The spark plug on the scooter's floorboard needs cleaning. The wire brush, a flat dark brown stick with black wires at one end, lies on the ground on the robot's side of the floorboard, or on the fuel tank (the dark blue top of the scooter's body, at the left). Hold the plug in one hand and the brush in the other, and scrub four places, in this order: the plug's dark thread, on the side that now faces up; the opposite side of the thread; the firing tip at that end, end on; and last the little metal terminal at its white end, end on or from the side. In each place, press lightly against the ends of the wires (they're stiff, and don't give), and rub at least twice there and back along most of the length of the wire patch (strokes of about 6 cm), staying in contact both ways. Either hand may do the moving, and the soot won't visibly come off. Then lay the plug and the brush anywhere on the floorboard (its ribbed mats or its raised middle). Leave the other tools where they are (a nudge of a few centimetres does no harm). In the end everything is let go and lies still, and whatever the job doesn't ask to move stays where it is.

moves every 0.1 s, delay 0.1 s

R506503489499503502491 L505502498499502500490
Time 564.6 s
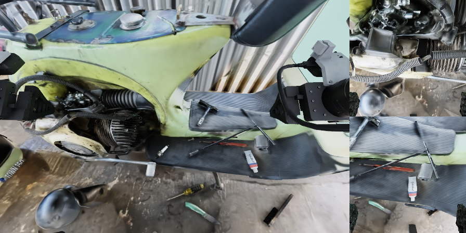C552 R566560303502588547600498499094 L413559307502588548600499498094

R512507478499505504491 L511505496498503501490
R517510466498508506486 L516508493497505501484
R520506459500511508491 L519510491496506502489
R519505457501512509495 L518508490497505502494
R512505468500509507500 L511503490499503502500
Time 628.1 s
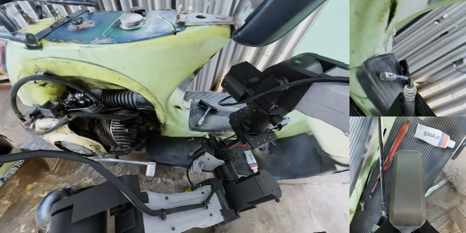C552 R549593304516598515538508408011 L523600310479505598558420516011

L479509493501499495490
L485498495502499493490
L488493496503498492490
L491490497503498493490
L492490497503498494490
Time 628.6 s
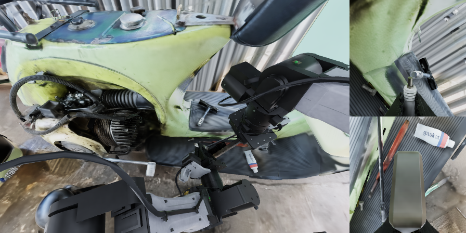C552 R549593304516598515538508408011 L517609308480506598561422517011

L493491498502498496490
L492492498502498497490
L492492498502498497490
L491494498502498498490
L492495499502498499490
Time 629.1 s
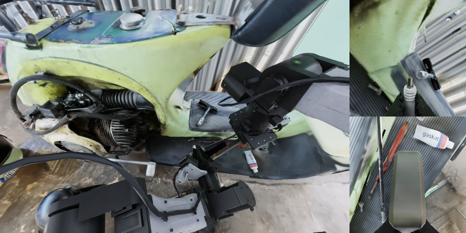C552 R549593304517597515538508408011 L515612307480507598560422517011

L494492499502498498490
L495490500502498498490
L496490500502498499490
L496489500
L496489500
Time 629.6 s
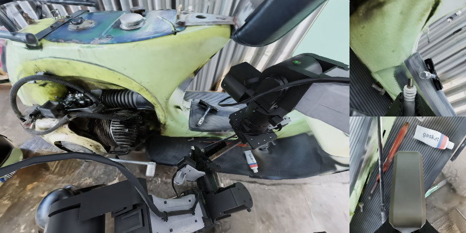C552 R549593304517597515538508408011 L514613307481507598558421517011

L496489500
L496490500
L496490500501497499490
L497490500502497499490
L498490500502497498490
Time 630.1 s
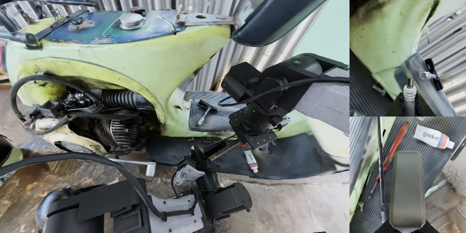C552 R549593304517597515538508408011 L513612307481507598560422517011

L499491500502498498490
L501492501502498497490
L501493501502498497490
L502494501502499497490
L502495501501499497490
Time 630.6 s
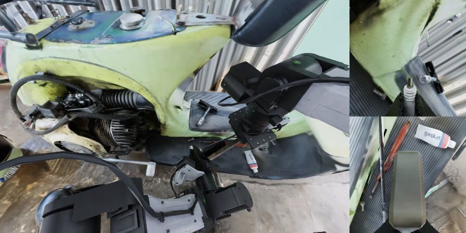C552 R549593305517597516538508408011 L512611307479506598560422518011

L502497500
L503497500
L502499500
R499500498
R499501498
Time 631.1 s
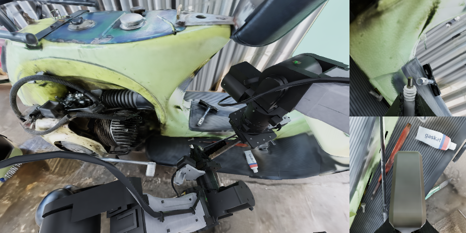C552 R549593305517597516537509408011 L513610307478505597558421517011

R499501498
R499501498
R499500498 L499501505
R499500499 L498501511497500500490
R500498499501496500490 L495498515497501499490
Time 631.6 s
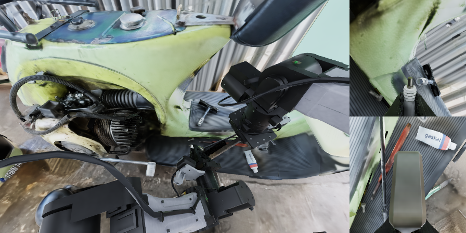C552 R549593305517597516537509408011 L513610307478505597558420517011

R500496498502492500490 L494497517496501497490
R502493497504485498490 L493495511496503496490
R505489494505480497490 L492497504496505497490
R506485491506475495490 L492500496496507497490
R506483489506472493490 L493503492496507498490
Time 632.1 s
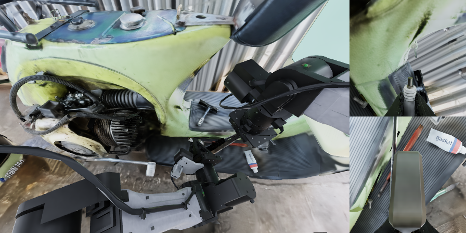C552 R549591307514596525545517412011 L511603309479507598551416517011

R505484489507471492490 L495503490496508497490
R505485489507470491490 L496503487496509496490
R504485491507470490490 L496505485495510497490
R503483492508470489490 L496506486495510496490
R502482493508470489490 L497507488495510496490
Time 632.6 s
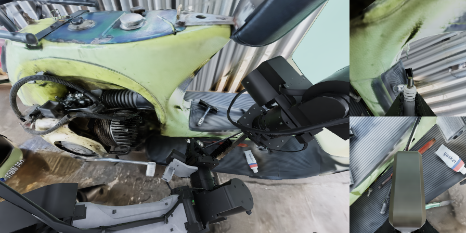C552 R551584304509591540569523432011 L509596305487510599544411514011

R501482492509470488490 L497509489494511497490
R499479493509471489490 L499509492494511497490
R497478493509470489490 L501508494494512496490
R494475495510470490490 L504507496493512495490
R492473495510470490490 L506506497493513494490
